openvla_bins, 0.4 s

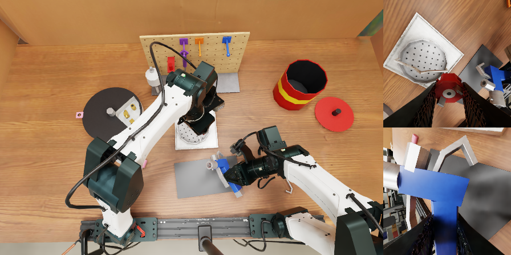R 123 161 724, -70 37 61, 60 -15 78, 28. L 29 -1 712, 22 40 89, 66 61 -44, 37. Camera 801, -1 -34 -94

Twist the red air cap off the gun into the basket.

128 128 128 128 128 128 0 132 108 155 135 111 170 0
